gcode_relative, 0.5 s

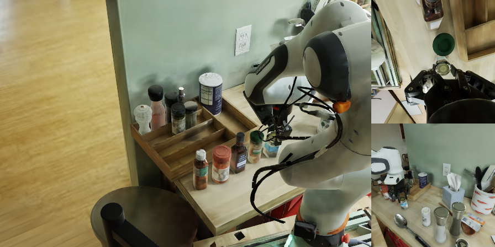R 330 -27 75, 0 0 -100, 100 0 0, 51. Camera -539 495 984, 73 -19 -66, -26 -97 -1

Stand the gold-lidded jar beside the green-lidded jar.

G91 G1 X-0.2 Y0.3 Z0.5 A0.0 B0.0 C0.0 S10.7
